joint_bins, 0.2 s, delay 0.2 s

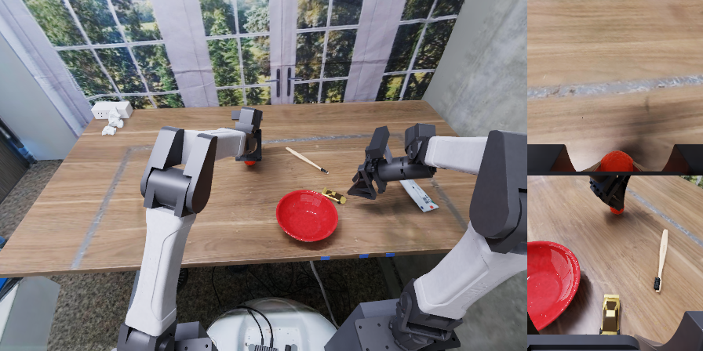R joints -18 94 56 -30 -52 -64, 348 -245 75, 46 68 -57, 83 -55 2, 50. L joints -24 134 100 -10 -13 -12, 548 37 24, 74 -9 -67, -11 -99 0, 31. Camera -98 55 622, 68 -7 -73, -10 -99 0

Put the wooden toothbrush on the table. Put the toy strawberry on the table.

132 135 123 144 131 134 173 128 128 128 128 128 128 100
